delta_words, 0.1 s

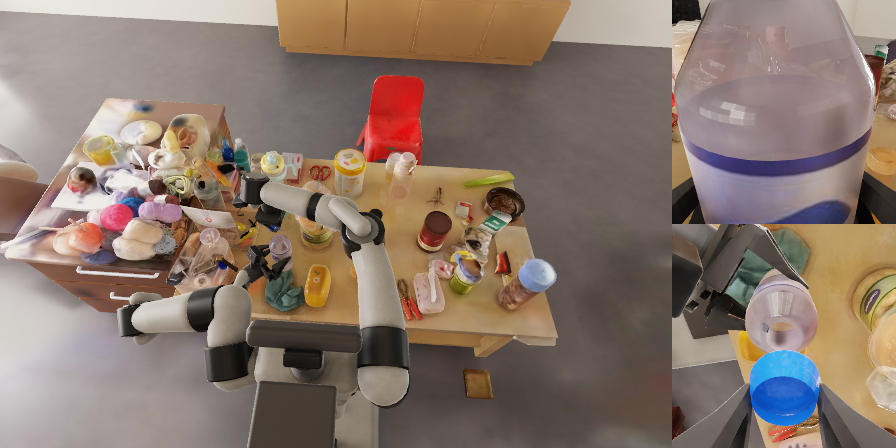R -158 884 588, 0 100 0, 23 0 97, 35. L -157 1043 583, 75 0 66, 66 0 -75, 66. Camera 1263, 2 83 56, 100 -2 0

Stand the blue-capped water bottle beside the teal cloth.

R right 1 down 2 near 1 tipaway 0 close 35 L right 0 close 41
